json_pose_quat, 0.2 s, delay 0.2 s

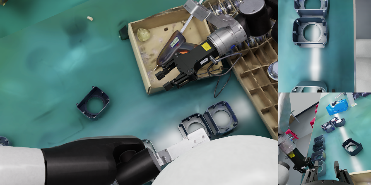R 374 -124 167, -12 97 -21, 86 0 -51, 36. L 211 -16 34, 4 -21 -98, -100 -5 -3, 25. Camera 123 66 1074, 26 -12 -96, -43 -90 0
{"right": {"position": [0.374, -0.124, 0.167], "rotation": [0.566, -0.652, -0.423, -0.274], "gripper": 0.036}, "left": {"position": [0.211, -0.016, 0.034], "rotation": [0.063, 0.720, -0.685, 0.089], "gripper": 0.025}}

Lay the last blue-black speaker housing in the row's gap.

{"right": {"gripper": 0.037}, "left": {"position": [0.221, 0.001, 0.085], "rotation": [0.066, 0.700, -0.706, 0.082]}}
